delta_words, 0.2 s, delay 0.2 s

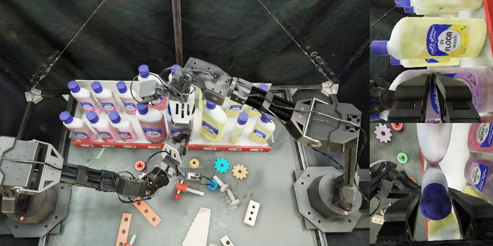R -25 682 357, -16 99 0, 3 0 100, 43. L 1 731 326, 57 13 81, -6 99 -12, 0. Camera 875, -1 90 44, 100 2 0

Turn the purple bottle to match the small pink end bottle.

R right 1 tipaway 0 close 43 L left 2 down 8 near 16 tipleft 1
